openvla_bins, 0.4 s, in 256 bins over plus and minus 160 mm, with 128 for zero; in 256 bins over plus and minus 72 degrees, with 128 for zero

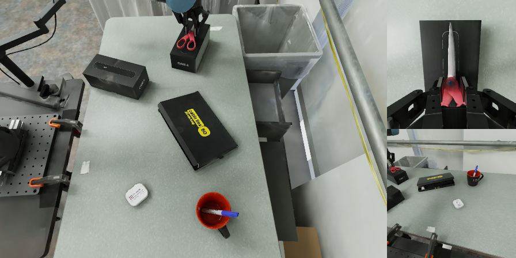R -8 -371 798, 2 45 90, 95 27 -15, 25. Camera 659, -1 -45 -89

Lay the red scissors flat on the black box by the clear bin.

128 128 128 127 127 128 180
